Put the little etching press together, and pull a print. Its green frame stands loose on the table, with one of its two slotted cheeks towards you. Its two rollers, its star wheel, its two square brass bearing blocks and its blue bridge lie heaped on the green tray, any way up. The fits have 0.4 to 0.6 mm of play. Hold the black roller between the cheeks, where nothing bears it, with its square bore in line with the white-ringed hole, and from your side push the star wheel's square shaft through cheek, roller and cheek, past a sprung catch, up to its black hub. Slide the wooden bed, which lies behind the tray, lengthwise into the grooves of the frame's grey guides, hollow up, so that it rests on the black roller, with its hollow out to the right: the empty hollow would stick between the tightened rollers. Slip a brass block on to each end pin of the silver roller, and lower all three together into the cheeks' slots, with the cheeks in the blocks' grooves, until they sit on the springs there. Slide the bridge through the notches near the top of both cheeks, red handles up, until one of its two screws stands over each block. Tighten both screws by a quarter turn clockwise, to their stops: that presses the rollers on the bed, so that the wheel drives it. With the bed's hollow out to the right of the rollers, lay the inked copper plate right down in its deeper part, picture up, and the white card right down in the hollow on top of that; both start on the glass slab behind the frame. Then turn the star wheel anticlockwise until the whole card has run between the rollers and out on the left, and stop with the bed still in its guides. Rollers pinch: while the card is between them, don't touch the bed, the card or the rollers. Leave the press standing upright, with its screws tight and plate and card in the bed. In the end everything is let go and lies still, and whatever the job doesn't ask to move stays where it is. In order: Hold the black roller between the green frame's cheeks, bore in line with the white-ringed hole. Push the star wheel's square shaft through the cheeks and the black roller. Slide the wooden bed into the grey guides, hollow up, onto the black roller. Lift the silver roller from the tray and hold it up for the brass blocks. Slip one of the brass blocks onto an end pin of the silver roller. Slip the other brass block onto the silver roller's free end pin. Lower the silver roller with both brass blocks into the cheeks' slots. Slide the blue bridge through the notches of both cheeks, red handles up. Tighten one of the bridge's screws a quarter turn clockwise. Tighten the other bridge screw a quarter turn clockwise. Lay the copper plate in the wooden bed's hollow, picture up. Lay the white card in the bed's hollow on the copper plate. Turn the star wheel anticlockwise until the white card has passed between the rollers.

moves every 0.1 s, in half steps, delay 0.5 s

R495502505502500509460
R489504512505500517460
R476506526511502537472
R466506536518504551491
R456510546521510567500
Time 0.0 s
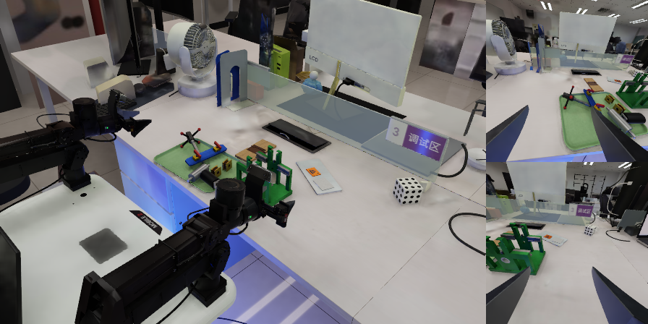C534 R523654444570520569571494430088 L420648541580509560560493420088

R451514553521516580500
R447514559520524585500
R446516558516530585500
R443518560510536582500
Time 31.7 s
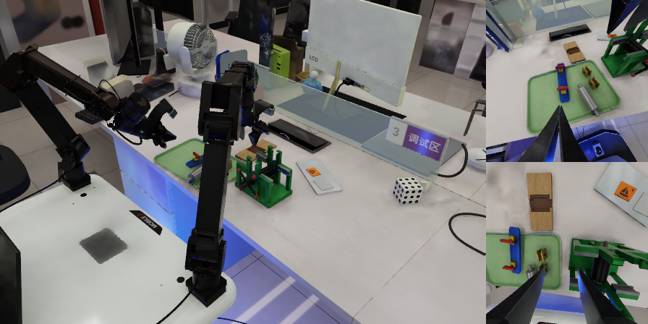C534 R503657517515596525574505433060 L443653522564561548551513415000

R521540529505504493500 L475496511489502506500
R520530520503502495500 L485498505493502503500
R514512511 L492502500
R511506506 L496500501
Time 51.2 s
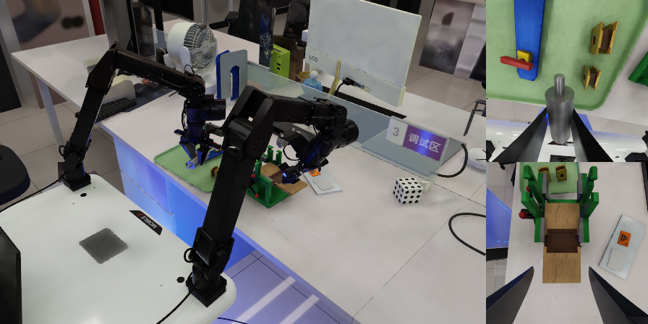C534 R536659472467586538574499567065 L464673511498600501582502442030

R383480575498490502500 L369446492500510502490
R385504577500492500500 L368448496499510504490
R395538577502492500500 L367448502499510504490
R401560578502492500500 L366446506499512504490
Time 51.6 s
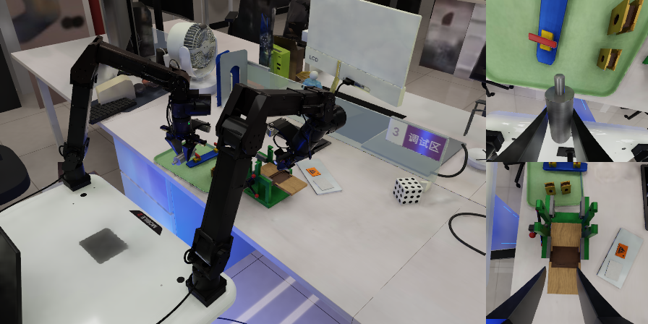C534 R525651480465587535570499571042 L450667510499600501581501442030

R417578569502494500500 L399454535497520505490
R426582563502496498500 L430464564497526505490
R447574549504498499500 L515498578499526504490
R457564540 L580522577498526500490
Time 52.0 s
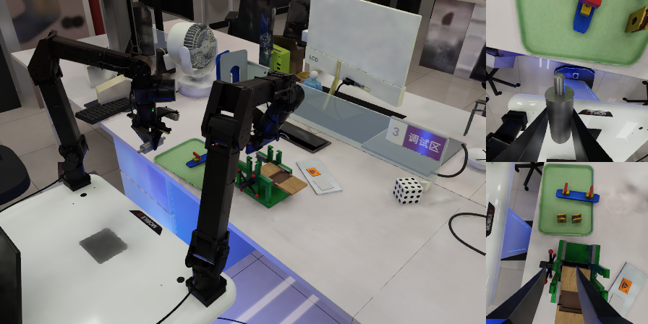C534 R502651494462587532563500577042 L425655509500600501578501438030

R474546527 L617538570498520498490
R482534521 L618536562499514496490
R491518513 L597532544499510496490
R496508507 L581530534498506498490
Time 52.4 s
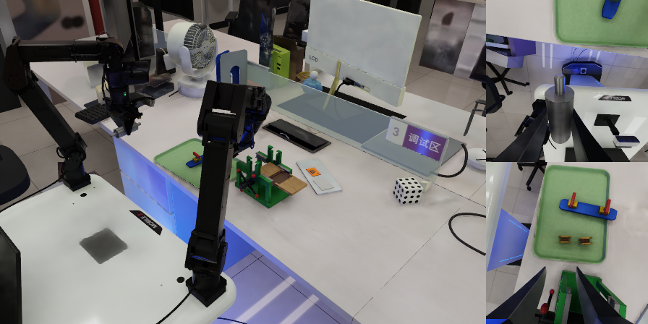C534 R487667504460587529559500581042 L411647519498600501572502431030

L553518521
L536514513
L517508505
L510504502
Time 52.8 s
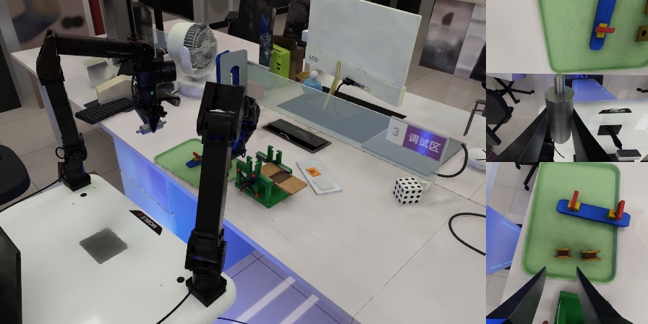C534 R483674508460587530560500580042 L432655531498600500565501424030

L506502499
L506504499
L504504499
L504504499
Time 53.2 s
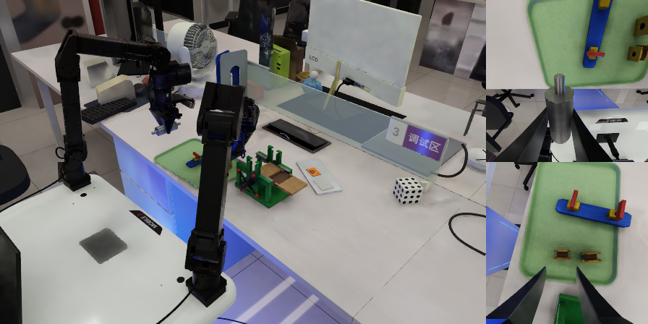C534 R483674508460587530560499580042 L439657534499600500565501424030

L504502499
hold
hold
hold
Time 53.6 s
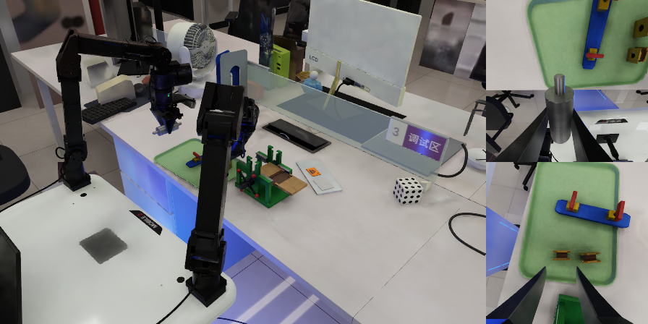C534 R483674508460587531560499580042 L439657534499600500565501424030

hold
R493512505
R488524510
R481538513
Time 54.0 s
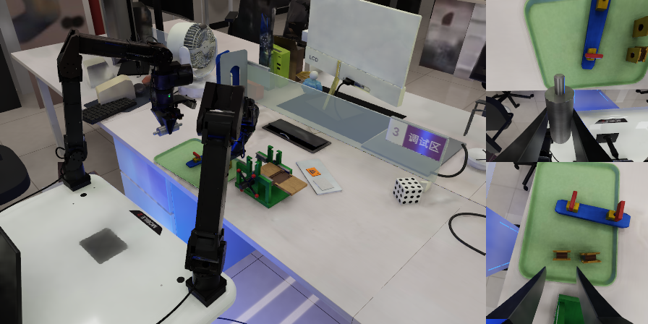C534 R483674508460587531560499580042 L440658534499600499564500423030

R480542516
R485534515
R491522513
R496510509
R497508505
R498504502
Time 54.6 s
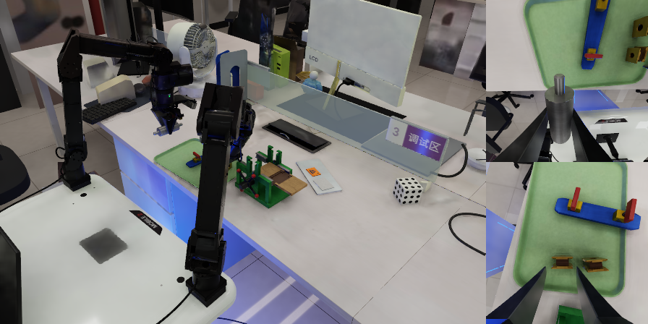C534 R480680510460587530560500580042 L440658534499600499564500423030

hold
hold
hold
R502498502500500500460
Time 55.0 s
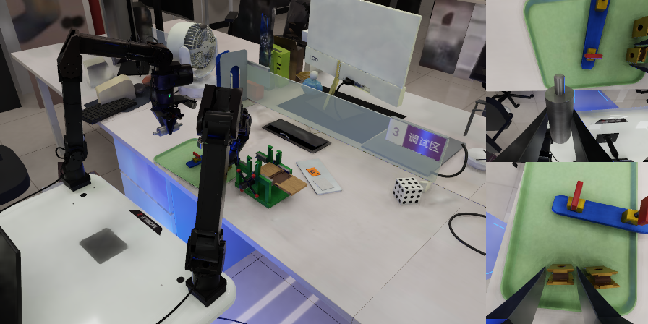C534 R479684512461587531560499580042 L440658534499600499564500423030

R502500500500500500460
R500500500500498502469
R500500500500498502469
R500500500500500500469
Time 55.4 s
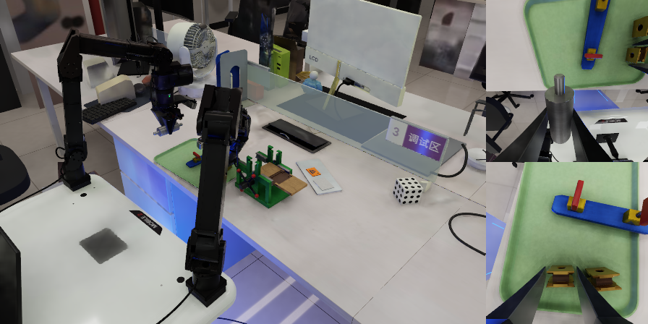C534 R478684512461587531560499580042 L440658534499600499564500423030

R500492500
R500484500
R500464498
R500442500
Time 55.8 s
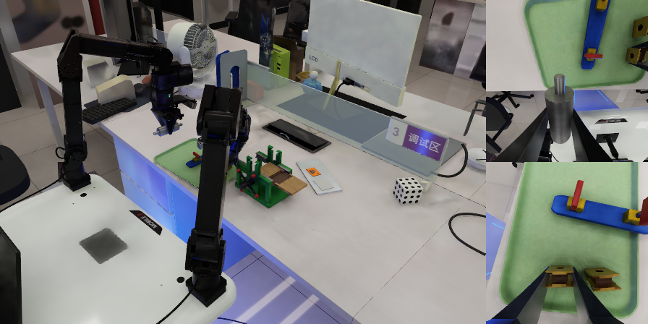C534 R479684512460587530560499580032 L440658534499600499564500423030

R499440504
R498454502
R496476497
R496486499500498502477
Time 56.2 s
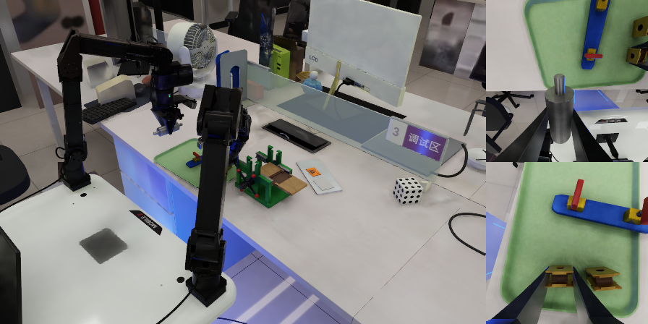C534 R479683511461587529560501580032 L440658534499600499564500423030

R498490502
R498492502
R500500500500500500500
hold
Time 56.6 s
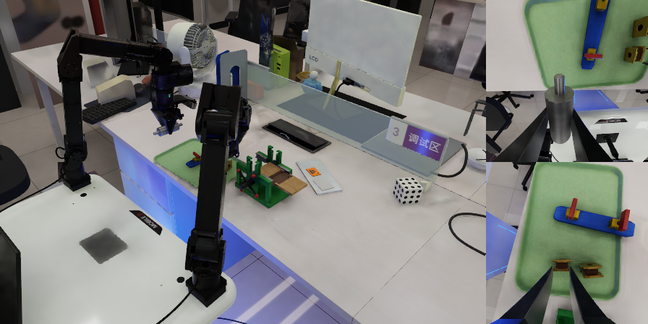C534 R479675512461587530560499580003 L440658534499600499564500423030

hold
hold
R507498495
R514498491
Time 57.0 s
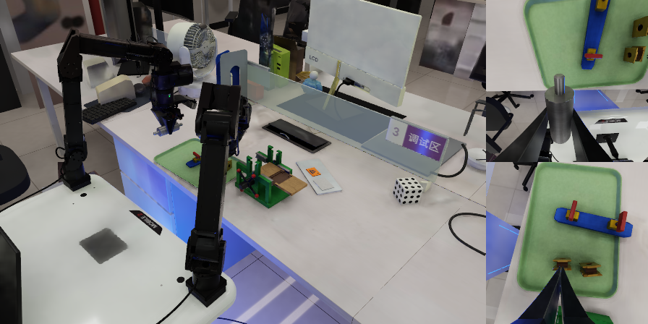C534 R479675512461587530560500580000 L440658534499600499564500423030

R519496487502500502538
R517492487502500502538
R507490493502498502528
R499494496502498502508
R496494497
R498494500
R498492502
R498492502
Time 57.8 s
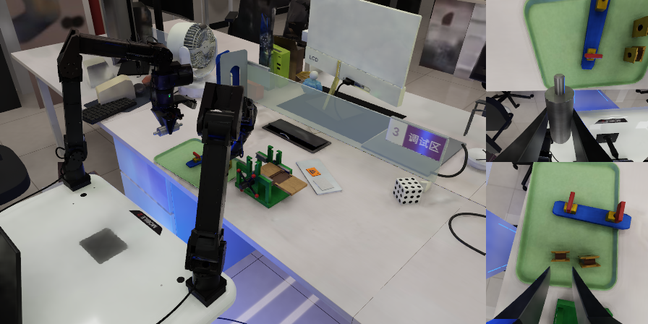C534 R483675510461587530561500579037 L440658534499600499564500423030

R498494502
hold
hold
hold
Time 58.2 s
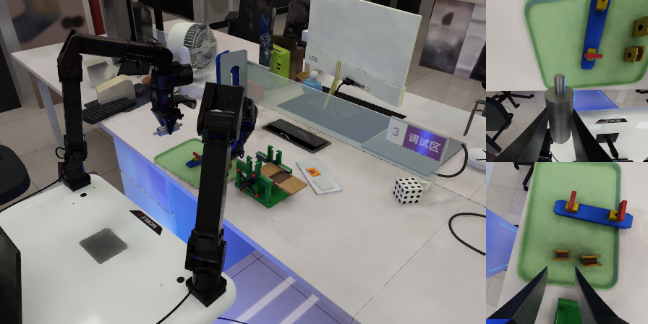C534 R482675510460587530561500580037 L440658534499600499564500423030

R495512505
R488524510
R481538513
R479550514
R485544513
R490534510
